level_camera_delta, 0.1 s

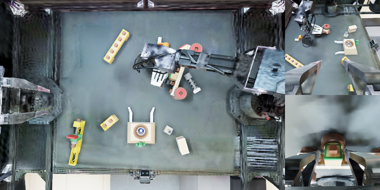R 111 653 113, 47 86 -17, 34 0 94, 47. L -257 385 1, 80 60 -3, -4 0 -100, 43. Camera 700, -2 100 4, 100 2 0

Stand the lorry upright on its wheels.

R499495500501500502455 L507508501500499503501
